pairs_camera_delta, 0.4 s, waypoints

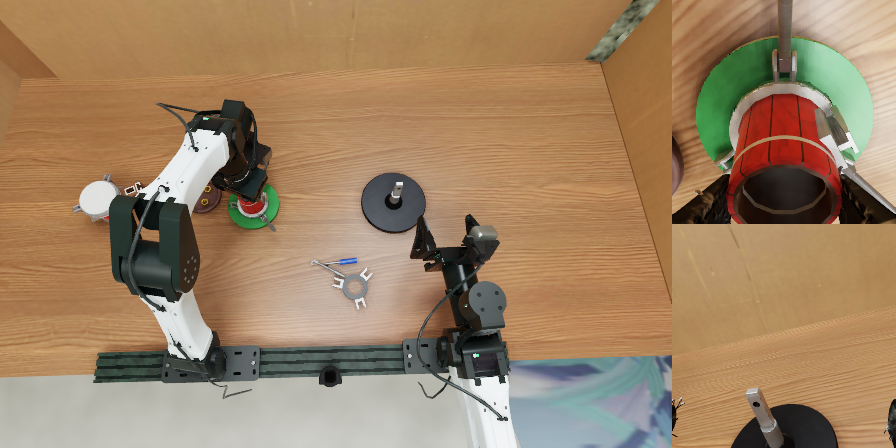R 209 -5 753, -13 -92 37, 96 -2 29, 96. L -202 -70 903, 1 34 94, 92 36 -14, 51. Camera 907, -1 -32 -95

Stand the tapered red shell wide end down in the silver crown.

R: position x=+3 y=+0 z=+0 rotation rx=-1.7 ry=+0.7 rz=+0.4 | L: position x=+0 y=+0 z=+0 rotation rx=-0.4 ry=-0.1 rz=-0.1 grip=+15
